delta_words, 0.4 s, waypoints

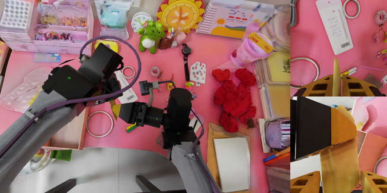R 3 592 132, -94 21 26, 28 93 25, 44. L -25 595 185, 25 93 27, 92 -31 25, 5. Camera 755, 13 95 27, 99 -14 0

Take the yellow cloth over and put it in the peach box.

R down 5 near 2 ccw 1 open 21 L right 1 up 2 tipaway 1 cw 1 close 5
